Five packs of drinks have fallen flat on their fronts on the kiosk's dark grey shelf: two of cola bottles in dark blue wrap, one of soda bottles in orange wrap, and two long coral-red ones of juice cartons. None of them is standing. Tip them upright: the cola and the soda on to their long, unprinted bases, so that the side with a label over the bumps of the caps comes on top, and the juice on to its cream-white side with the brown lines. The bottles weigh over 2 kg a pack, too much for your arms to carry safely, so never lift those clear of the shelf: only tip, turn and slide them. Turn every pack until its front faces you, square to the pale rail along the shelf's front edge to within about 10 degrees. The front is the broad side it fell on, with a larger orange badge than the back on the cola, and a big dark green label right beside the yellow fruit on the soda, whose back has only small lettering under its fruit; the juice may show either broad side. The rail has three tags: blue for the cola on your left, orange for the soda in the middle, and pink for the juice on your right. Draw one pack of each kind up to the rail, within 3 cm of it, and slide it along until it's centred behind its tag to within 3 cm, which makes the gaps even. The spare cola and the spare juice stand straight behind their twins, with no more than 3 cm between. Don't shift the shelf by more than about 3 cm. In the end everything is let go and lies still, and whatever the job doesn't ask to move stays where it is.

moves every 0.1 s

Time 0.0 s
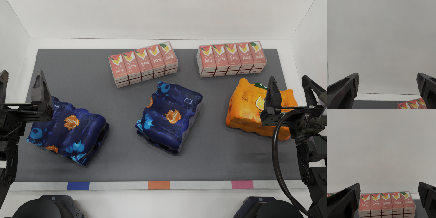C565 R572619325496505600600502504067 L428614323500497600600498500068

L495509499496498491500
L490518498491496482500
L484531496485492470500
L478538495481488462500
L475544492479483457500
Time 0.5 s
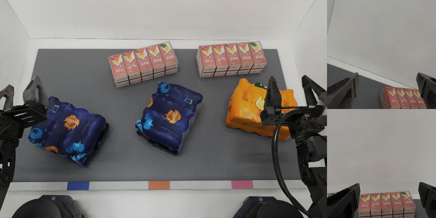C565 R572619325496505600600502504067 L423625322493517598591460513068

L475546490479481455500
L477546488479478454500
L479546487479475455500
L482544485479473458500
L483540485480473461500
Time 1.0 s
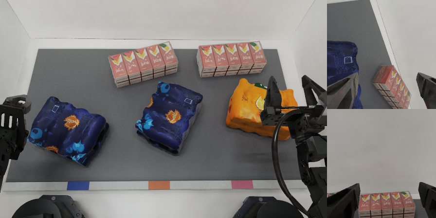C565 R572619325496505600600502504067 L415647315486556582529423557068

L484539483480472462500
L484537481480469461500
L487535480480466462500
L489534479480465463500
L491533479480465465500
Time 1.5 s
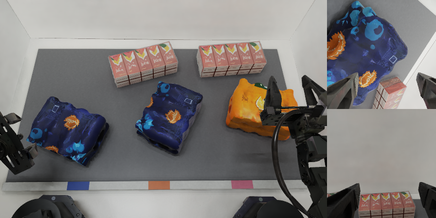C565 R572619325496505600600502504067 L411665306495584553452451573068

L492532478480464465500
L493528479482466468500
L494525480483467472500
L495518484487473478500
L497514488489478482500
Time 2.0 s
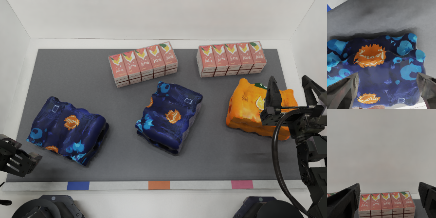C565 R572619325496505600600502504067 L409678296514594531411499545068

L497506494494487490500
L498501498498494496500
L498498501
L498498501
L498498501
L498498501
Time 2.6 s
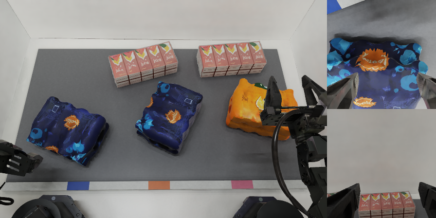C565 R572619325496505600600502504067 L409679295518594528407506537068

L498498501
L498498501
hold
hold
hold
hold
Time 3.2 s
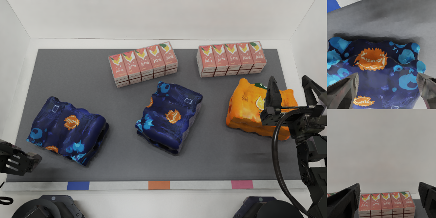C565 R572619325496505600600502504067 L409679296518594529407506537068

R486507501496495499460 L500513500
R472515503491489498460 L499527501
R448525503485481497460 L501540499
R434530504481476496466 L503545498
R425531502479474495478 L506540502499500499500
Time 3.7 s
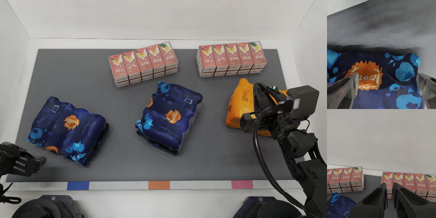C565 R558629325479522595598501521005 L407689297517594530407505538068

R423532499478474494495 L510534506
R421533496478476492500 L513521512
R421532493479477491500 L514511515
R421532491481479490500 L509504516499505500500
R421531489483481489500 L504502516500509501500
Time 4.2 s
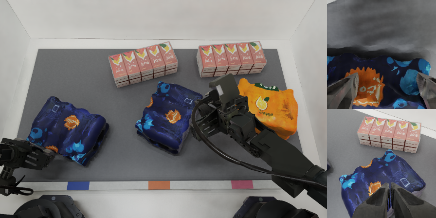C565 R522648321453560565583505556000 L409698303517594529408505538068

R422530487485483489500 L503501518502513501500
R422529486487484489500 L504500522503515501500
R422529485489486489500 L507499521503515501500
R423529483491487490500 L508499519502514501500
R422528481493488491500 L508499514502511501500
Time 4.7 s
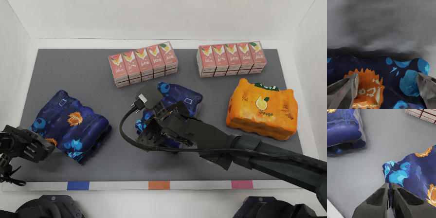C565 R490666314455580539570504572000 L408698310520594529416502554068

R422528480495490492500 L508500511501510500500
R427525481497492493500 L508500506501507500500
R432522481499492495500 L508500504501505500500
R443514484500494497500 L509499502500503500500
R452508488501495499500 L509500502
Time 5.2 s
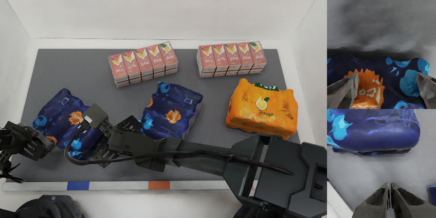C565 R464681306463588529562500578000 L408698312521594528418501557068

R469498493502497501500 L505495496
R482491497502498502500 L500491490500503500500
R489486500502499503500 L499478491506514504460
R491484500502499504500 L499468493512524509460
R491484500502499504500 L504465498515538511460
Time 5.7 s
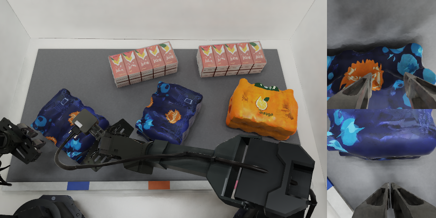C565 R460684305464589529561499579000 L407692311521593532427493568036

R492485500501500503500 L509467502514547512464
R493485499501500503500 L511472507513552511476
R495488499 L511475512513553511494
R496490499 L511479515512554509500
R498493500 L513482518512556508500
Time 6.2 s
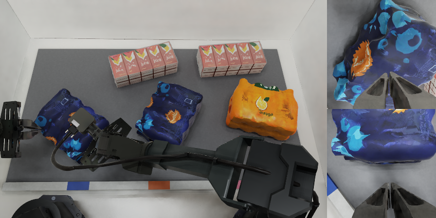C565 R458681305462587530560500580000 L411679315533590530507466594000

R498496501 L511486518512556506500
R499498500 L510488518512556505500
L507489519513555505500
L506490519514555504500
L504489520515555503500
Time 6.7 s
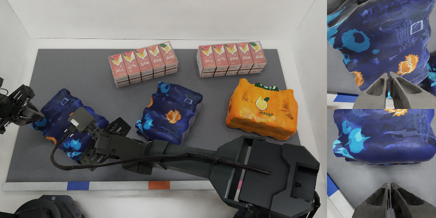C565 R458680305461587530561500580000 L412675323545588513576454547000

L501489519516555503500
L499489519517555502500
L497489519518554501500
L496488519518554500500
L495487519518554500500
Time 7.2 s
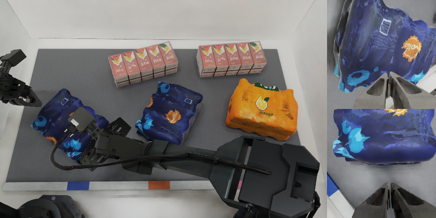C565 R458680305461587530561500580000 L410671331548588496580454462000

L495487518518554499500
L495486519518555498500
L494486518517555497500
L494486518517554496500
L494486519517554493500
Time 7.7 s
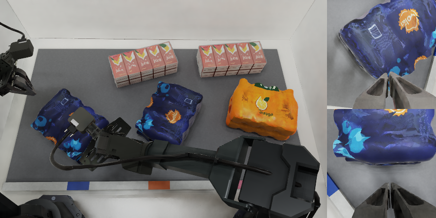C565 R458680305461587530561500580000 L405667339543588481518471406000

L494486519516554491500
L493486518515549490500
L493486516514545490500
L493487513512536491500
L495488511510529491500
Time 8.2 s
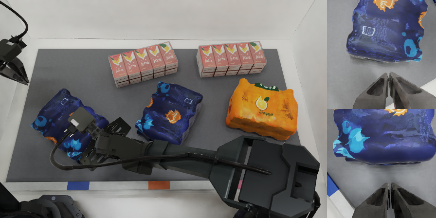C565 R458680305461587530561500580000 L401664346540587471453492412000

L499490507506517495500
L501492503503507498500
L502493501502503500500
L503494501
L503493501
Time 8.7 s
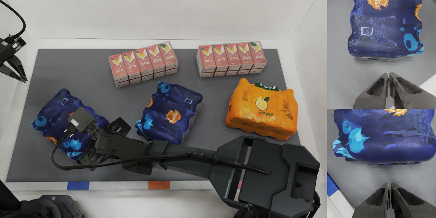C565 R458680305461587530561500580000 L400663347540586469442498419000

L503494501
L503494501
L503494501
L502494501
L501494501
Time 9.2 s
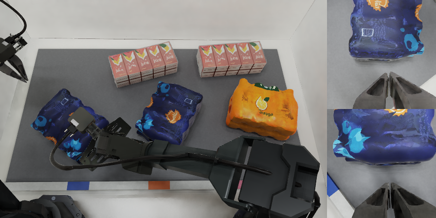C565 R458680305461587530561500580000 L401663347539587469441498420000

L500495500
L500498500
hold
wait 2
L502499485499503505500
L504500469498506510500
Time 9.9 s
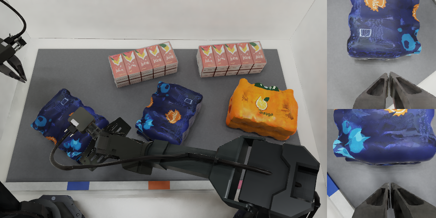C565 R458680305461587530561500579000 L401661345535588469439497421000

L497501461499502503500
L487503460500496493500
L485504473499494492500
L487505484498494496500
L497505493498497498500
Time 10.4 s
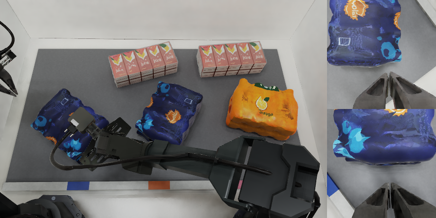C565 R458680305461587530561500579000 L398660334539587471440499420000

L502505496
L501504496
L500505496
L500504497
L500502498
